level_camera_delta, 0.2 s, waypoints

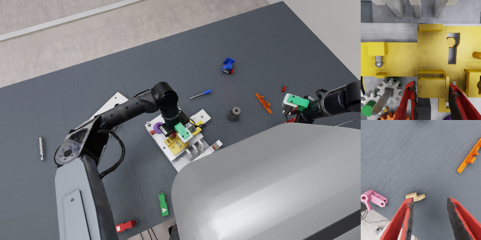R 399 595 250, -18 97 18, 47 -8 88, 31. L -12 679 219, 16 97 -20, -80 0 -60, 27. Camera 773, 0 93 38, 100 0 0

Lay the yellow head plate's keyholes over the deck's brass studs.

R500500500500500500501 L499502500500500500473
